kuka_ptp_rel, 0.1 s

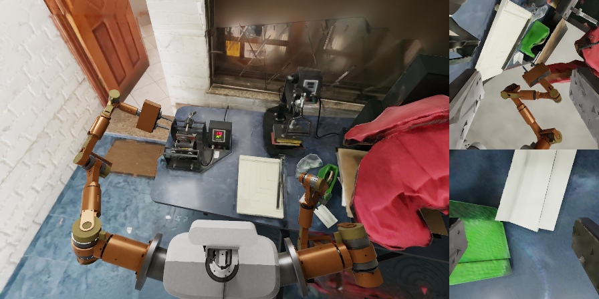R joints 116 -97 -75 -118 -49 135 98, 322 -491 118, -6 -54 -84, -74 59 -32, 50. L joints 19 59 -49 -36 -128 89 -36, 662 317 303, -10 -91 -40, 45 -40 80, 41. Camera -140 -3 1265, 56 1 -83, 4 -100 1

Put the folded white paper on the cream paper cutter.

R: PTP_REL {A1 -1.12, A2 0.03, A3 -0.53, A4 -0.20, A5 -0.17, A6 -0.66, A7 0.51}
R: GRIP(49.3)
L: GRIP(42.2)
